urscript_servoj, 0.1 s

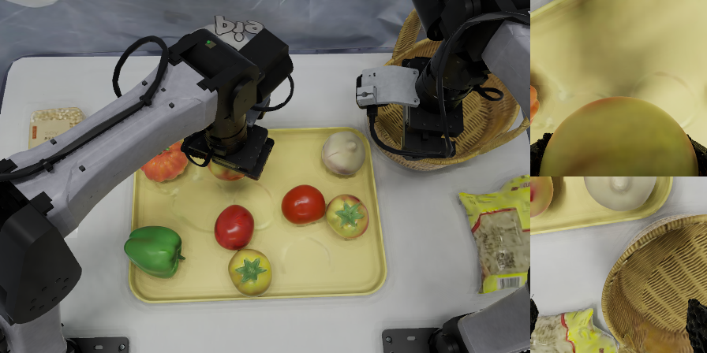R joints 11 102 96 -85 0 -71, 314 -234 171, -2 -1 -100, 99 -14 -2, 93. L joints -42 119 104 -76 0 -20, 292 36 104, -2 2 -100, -39 -92 -1, 75. Camera 55 -7 721, 32 -2 -95, -3 -100 1
servoj([0.1984, 1.7798, 1.6795, -1.4848, 0.0025, -1.2359]) # right
rq_move(2) # right
servoj([-0.7417, 2.0757, 1.8123, -1.3266, -0.0010, -0.3443]) # left
rq_move(52) # left

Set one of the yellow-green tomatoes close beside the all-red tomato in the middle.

rq_move(0) # right
servoj([-0.7608, 2.0308, 1.7559, -1.2981, -0.0041, -0.3011]) # left
rq_move(67) # left
